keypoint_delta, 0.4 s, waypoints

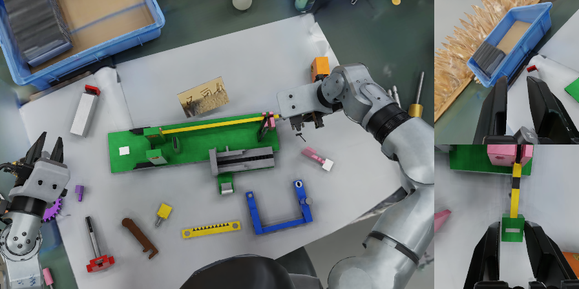R 174 789 207, -25 97 -5, -19 0 98, 22. L -273 645 121, 9 33 94, 78 57 -28, 19. Camera 824, 0 98 18, 100 0 0

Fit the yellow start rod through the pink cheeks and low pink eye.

R491502500490498519498498475 L500500500497497501504503499
